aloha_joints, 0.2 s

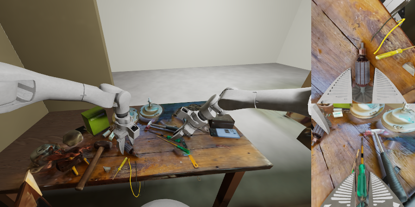R joints 8 -54 -98 -95 63 -35 21, 452 -83 33, 29 50 -82, 87 -49 0, 36. L joints -28 41 122 -95 -5 13 -64, 388 197 26, 5 7 -100, -77 63 0, 64. Base. Camera -120 24 595, 87 0 -49, -3 -100 -4
[-0.495, 0.722, 2.130, -1.666, -0.093, 0.225, -1.113, 0.53, 0.139, -0.941, -1.707, -1.663, 1.106, -0.617, 0.358, 0.30, 0.000, 0.000, 0.000]

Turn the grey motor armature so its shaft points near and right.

[-0.511, 0.708, 2.165, -1.662, -0.122, 0.222, -1.093, 0.54, 0.130, -0.936, -1.707, -1.654, 1.106, -0.616, 0.358, 0.31, 0.000, 0.000, 0.000]
